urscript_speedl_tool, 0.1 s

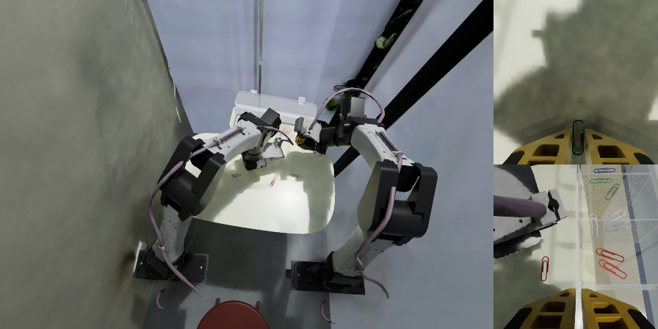R 176 723 384, -68 67 28, 21 -18 96, 2. L 28 806 333, 1 100 0, 26 0 -97, 7. Camera 817, 1 92 38, 100 -1 0

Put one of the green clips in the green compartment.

speedl(in_tool([0.000, 0.000, 0.000, 0.00, 0.00, 0.00]), a=5) # right
rq_move(255) # right
speedl(in_tool([0.002, -0.007, -0.032, 0.01, 0.02, 0.05]), a=5) # left
rq_move(250) # left
